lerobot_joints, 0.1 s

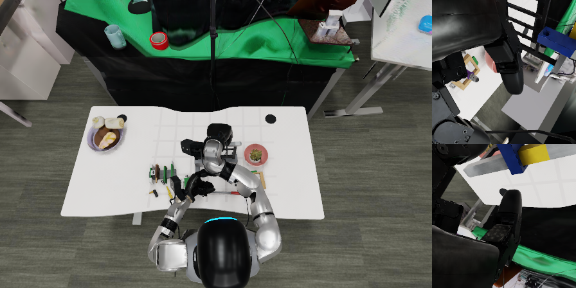R joints -78 -6 59 34 -71 67 65, 393 -25 251, 3 -15 -99, 100 -4 4, 47, tips -9 59 129, -2 115 127, -44 50 62. L joints -4 25 -29 -1 -53 7 -10, 250 8 196, -17 -85 49, -97 23 7, 49, tips -16 -57 127, -17 -117 126, -52 -47 58. Camera 1 3 1077, 42 -2 -91, -8 -100 -2
{"right_j1.pos": -78.5, "right_j2.pos": -6.3, "right_j3.pos": 58.9, "right_j4.pos": 33.9, "right_j5.pos": -70.7, "right_j6.pos": 66.7, "right_j7.pos": 65.3, "right_grip.pos": 45, "right_thumb_x.pos": -9.3, "right_thumb_y.pos": 58.8, "right_thumb_z.pos": 128.9, "right_index_x.pos": -2.0, "right_index_y.pos": 115.4, "right_index_z.pos": 127.2, "right_middle_x.pos": -43.8, "right_middle_y.pos": 50.5, "right_middle_z.pos": 62.0, "left_j1.pos": -4.3, "left_j2.pos": 24.9, "left_j3.pos": -28.8, "left_j4.pos": -0.6, "left_j5.pos": -52.7, "left_j6.pos": 7.4, "left_j7.pos": -9.8, "left_grip.pos": 49, "left_thumb_x.pos": -16.4, "left_thumb_y.pos": -57.1, "left_thumb_z.pos": 127.3, "left_index_x.pos": -17.3, "left_index_y.pos": -117.0, "left_index_z.pos": 126.2, "left_middle_x.pos": -51.6, "left_middle_y.pos": -47.5, "left_middle_z.pos": 58.4}

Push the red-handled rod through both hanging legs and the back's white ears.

{"right_j1.pos": -77.0, "right_j2.pos": -14.3, "right_j3.pos": 49.8, "right_j4.pos": 26.5, "right_j5.pos": -65.0, "right_j6.pos": 63.2, "right_j7.pos": 62.6, "right_grip.pos": 51, "right_thumb_x.pos": -9.2, "right_thumb_y.pos": 59.6, "right_thumb_z.pos": 128.8, "right_index_x.pos": -1.9, "right_index_y.pos": 115.1, "right_index_z.pos": 127.1, "right_middle_x.pos": -43.8, "right_middle_y.pos": 50.5, "right_middle_z.pos": 62.0, "left_j1.pos": -2.6, "left_j2.pos": 27.1, "left_j3.pos": -27.7, "left_j4.pos": -4.0, "left_j5.pos": -54.5, "left_j6.pos": 9.4, "left_j7.pos": -8.3, "left_grip.pos": 53, "left_thumb_x.pos": -16.3, "left_thumb_y.pos": -57.7, "left_thumb_z.pos": 127.2, "left_index_x.pos": -17.2, "left_index_y.pos": -116.6, "left_index_z.pos": 126.2, "left_middle_x.pos": -51.6, "left_middle_y.pos": -47.5, "left_middle_z.pos": 58.4}
